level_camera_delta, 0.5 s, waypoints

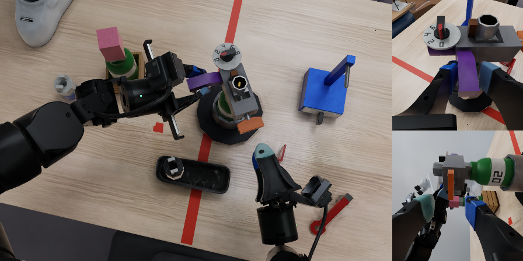R 105 652 93, -32 0 95, 4 100 1, 35. L 13 641 209, 87 39 30, 32 1 -95, 18. Camera 821, 0 98 19, 100 0 0

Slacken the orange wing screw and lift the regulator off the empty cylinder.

R491500539501501503501 L500500500500500500482
